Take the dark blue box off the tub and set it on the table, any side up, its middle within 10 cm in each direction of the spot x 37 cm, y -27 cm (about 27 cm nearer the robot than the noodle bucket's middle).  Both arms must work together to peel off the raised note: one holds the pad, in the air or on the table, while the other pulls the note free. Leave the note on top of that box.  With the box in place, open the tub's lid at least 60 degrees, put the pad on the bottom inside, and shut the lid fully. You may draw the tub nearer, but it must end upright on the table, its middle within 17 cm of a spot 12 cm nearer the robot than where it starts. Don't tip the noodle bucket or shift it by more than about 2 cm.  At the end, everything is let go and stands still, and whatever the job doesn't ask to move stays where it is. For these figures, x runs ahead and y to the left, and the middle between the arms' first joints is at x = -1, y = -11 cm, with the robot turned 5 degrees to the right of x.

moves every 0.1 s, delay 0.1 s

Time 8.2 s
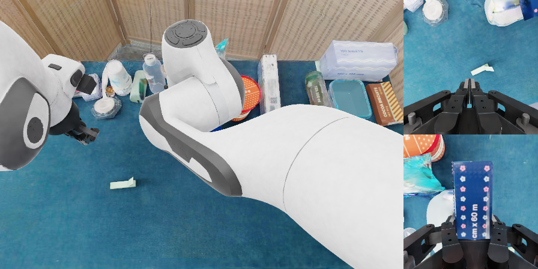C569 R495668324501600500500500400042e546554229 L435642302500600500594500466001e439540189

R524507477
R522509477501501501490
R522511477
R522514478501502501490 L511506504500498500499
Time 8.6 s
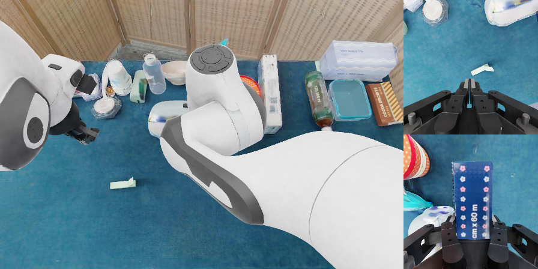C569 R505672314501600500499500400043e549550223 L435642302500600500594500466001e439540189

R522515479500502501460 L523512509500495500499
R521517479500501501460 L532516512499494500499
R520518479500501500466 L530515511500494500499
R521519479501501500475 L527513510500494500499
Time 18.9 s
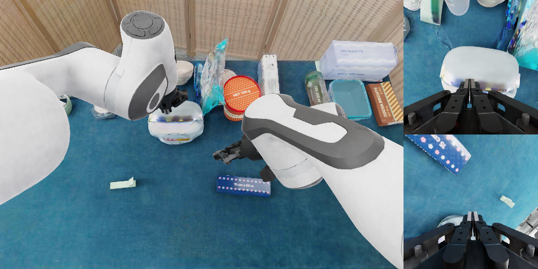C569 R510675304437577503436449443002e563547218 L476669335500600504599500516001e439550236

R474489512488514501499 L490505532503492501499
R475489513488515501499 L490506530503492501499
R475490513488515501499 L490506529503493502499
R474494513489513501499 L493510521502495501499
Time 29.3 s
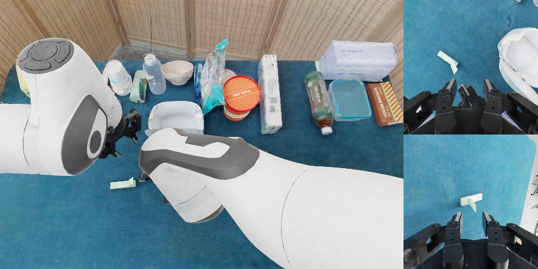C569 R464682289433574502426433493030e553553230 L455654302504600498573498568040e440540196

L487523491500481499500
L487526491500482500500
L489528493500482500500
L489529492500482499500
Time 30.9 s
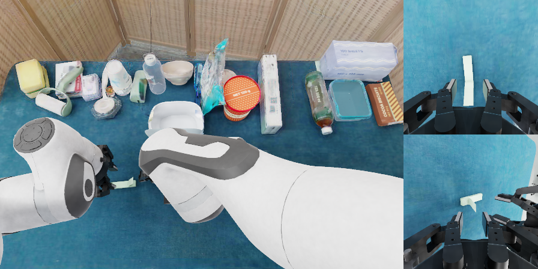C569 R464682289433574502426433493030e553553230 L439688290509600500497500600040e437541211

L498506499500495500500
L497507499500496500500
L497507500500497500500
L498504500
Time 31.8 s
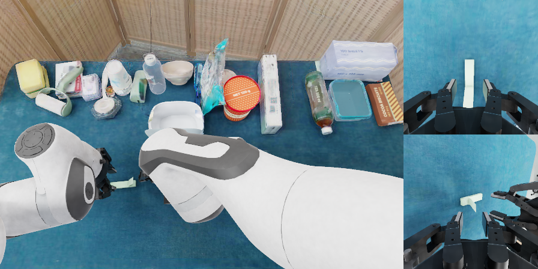C569 R464682289433574502426433493030e553553230 L438691289509600501490500599040e436542214

L503519499
L503515501
L502510502
L502514501
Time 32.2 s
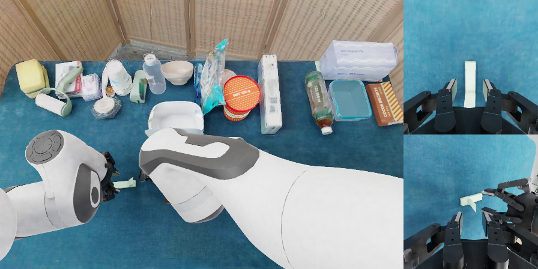C569 R464682289433574502426433493030e553553230 L439697289509600501490500599040e433544222

L501510501
L500506502
L500505501
L500508501
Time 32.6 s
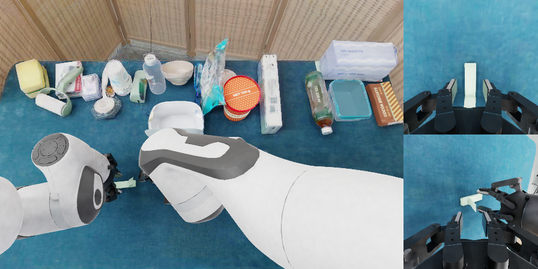C569 R464682289433574502426433493030e553553230 L439701289509600501490500599040e432545227

L500509501
L501505502
L501505501
L500506501
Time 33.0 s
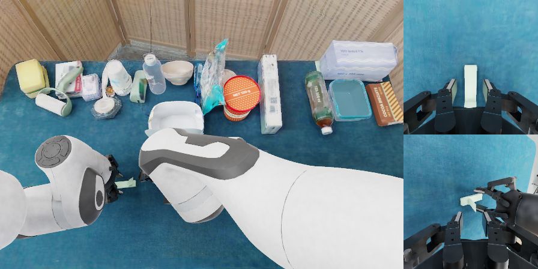C569 R464682289433574502426433493030e553553230 L439704288509600501490500599040e431547230

L500506501
L500503502
L501500502500501500460
L501499501500500500460
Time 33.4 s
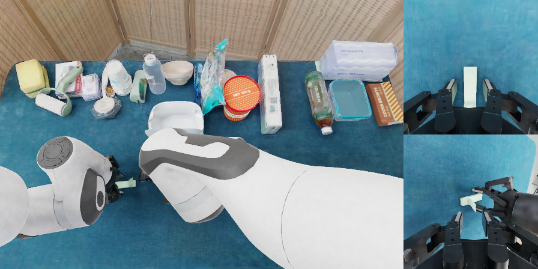C569 R464682289433574502426433493030e553553230 L439706289509600501490500599039e430548232

L500500500500500500463
L500500500500500500472
L500500500500500500481
L500500500500500500484
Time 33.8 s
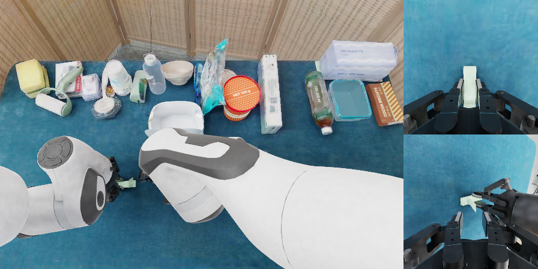C569 R464682289433574502426433493030e553554230 L439706289509600501490500599016e430548232

L500500500500500500484
R492508501 L500500500500500500484
R483516502
R478521503
R482518503
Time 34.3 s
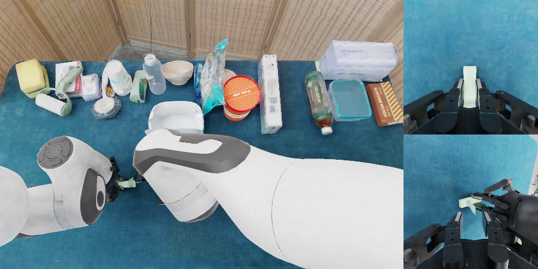C569 R459686289433574502426433493030e552557234 L439706289509600501490500599016e430548232

R491508503
R493507502
R493508501
R491509501
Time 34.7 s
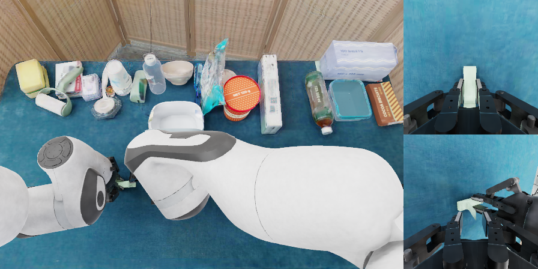C569 R455691290433574502426433493030e550562240 L439706289509600501490500599016e430548232

R495505501
R497502502
R497503501
R495506500
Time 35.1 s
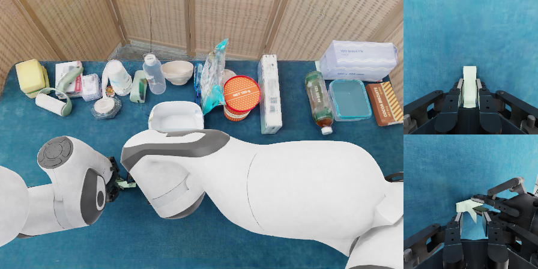C569 R453693290433574502426433493030e549565243 L439706289509600501490500599016e430548232

R494506500
R494505501
R497502502
hold
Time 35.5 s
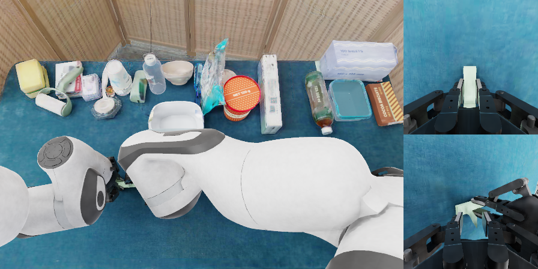C569 R451695290433574502426433493030e548567245 L439706289509600501490500599016e430548232

hold
R500499500500500500470
R500499500500500500470
R500499500500500500473
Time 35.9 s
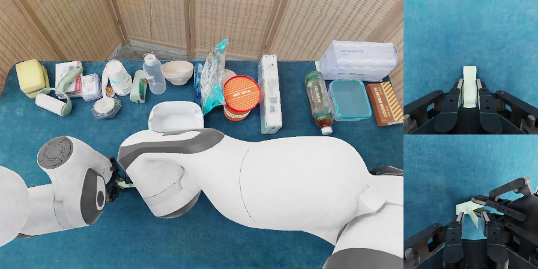C569 R451696290433574502426434493022e548568246 L439706289509600501490500599016e430548232

R500499500500500500482
R500499500500500500491
hold
hold
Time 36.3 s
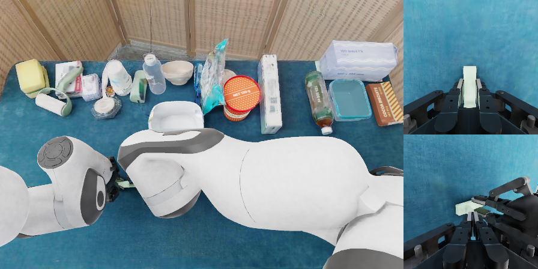C569 R451696290433574502426434493002e548568246 L439706289509600501490500599016e431548232

hold
R503494500
R507488500
R509484500
R509485500
R508487500
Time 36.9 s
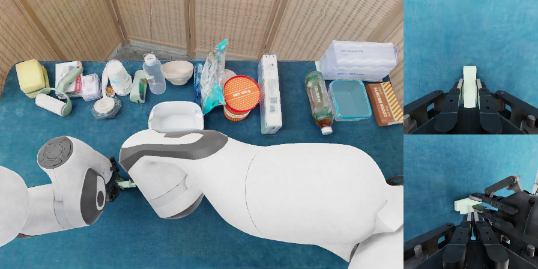C569 R453691290433574502426434493002e549564242 L439706289509600501490500599016e431548232

R509487500
R506492500
R502498499
R499502499
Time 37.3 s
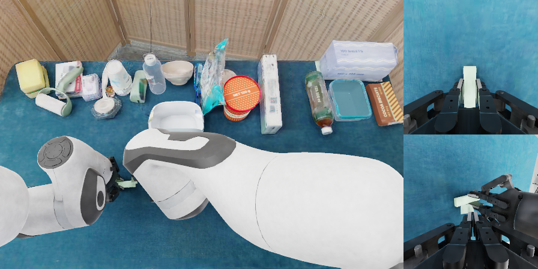C569 R456686290433574502426434493002e550559237 L439706289509600501490500599016e431548232

hold
hold
hold
hold
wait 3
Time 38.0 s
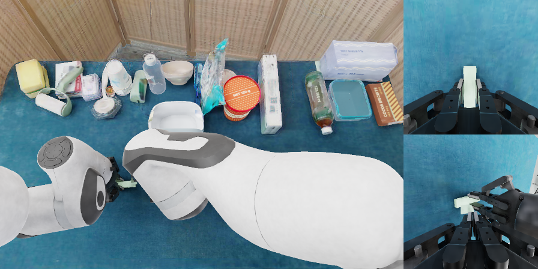C569 R456687290433574502426434493002e550559237 L439706289509600501490500599016e431547231

hold
R508497500 L500485500500506500490
R516494500500501499498 L501470501501512500490
R522492498 L501460500501512501490
R520491496500501498498 L502463500500512501490
R518492496 L505468502499512501490
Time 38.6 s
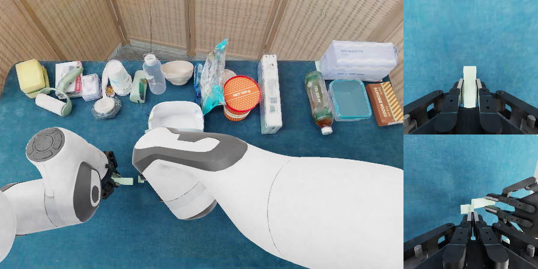C569 R462685291434575503425434494002e551556233 L439694290508600501505498600016e434543219

R518493498500501498498 L506466506500512500490
R512495498 L504478503500507500490
R512496498499501499498 L504479502500507500490
R514495497 L505476505500511501490
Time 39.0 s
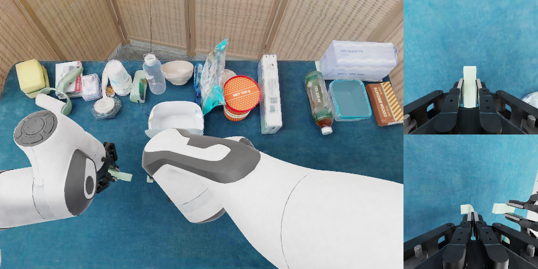C569 R468682290436577504423436494002e552552228 L441682291507600501518498598016e438540207

R520493498500501498498 L508464509500512501490
R514494499 L505474504500507501490
R512496498 L503479503500508501490
R514496498499501499498 L503476505500511501490
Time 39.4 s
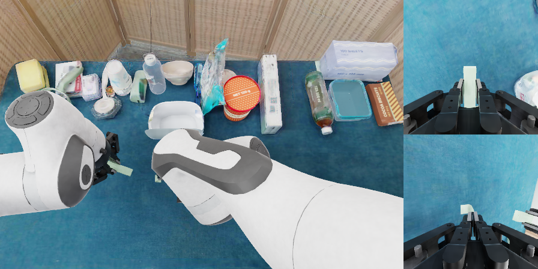C569 R474680290437578505422437495002e552549222 L444671294507600500534497594016e441540197

R521495498 L507464508500512501490
R513496498500501499498 L504474504499507501490
R512497497500501498498 L503480504499508501490
R516498498 L504477507500511501490
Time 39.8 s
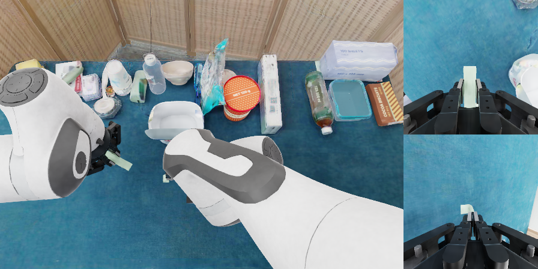C569 R480679290439579506421439496002e552547218 L447660296506600500547497588016e442540192

R522496498500501498498 L508466511501512501490
R526497498499501498498 L512469512500514501490
R528499498499502497498 L514477516500517502490
R518499497 L509489513500510501490
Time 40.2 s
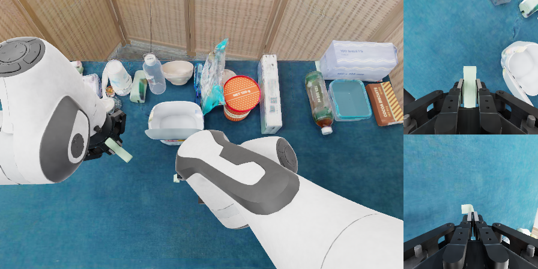C569 R487678290441580507419441497002e552545214 L450649300505600501562497579016e442540189

R518499497 L511496515500509501490
R523499498500501498498 L516501519500514501490
R534499498500502497498 L525500528500517502490
R532498497500502498498 L525501529500517502490
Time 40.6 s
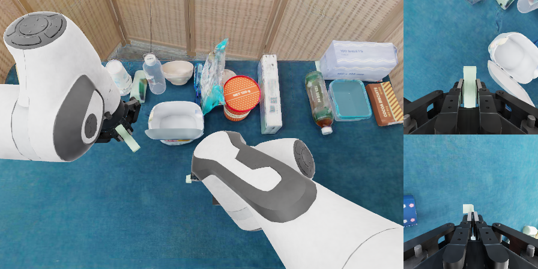C569 R498679289444583508417444500002e552544209 L458645308504600501578497563016e441540196

R528499496500502498498 L521501527500517502490
R530500497500502497498 L521500527501516501490
R531499498 L523501527501516502490
R530498498500501498498 L523501527501517502490
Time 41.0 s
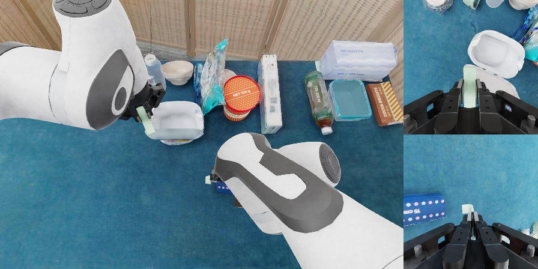C569 R511679289448585510415447502002e552542204 L468645319502600501591497541016e440541210

R530499498500502498498 L523501527501517502490
R529499497500502497498 L521501526500516501490
R516498497 L511501516499509501490
R516498498499501499498 L509505513500507501490
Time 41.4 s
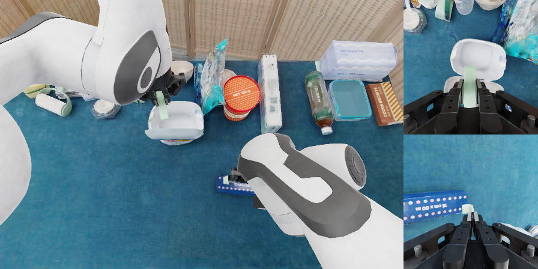C569 R522679288451586511413450504002e552542201 L477645329501600502598498518016e440543221

R517499498 L508509511501508502490
R521499498500501498498 L511511512501508501490
R516499498 L506513509500505501490
R509499498 L501511506500503500490
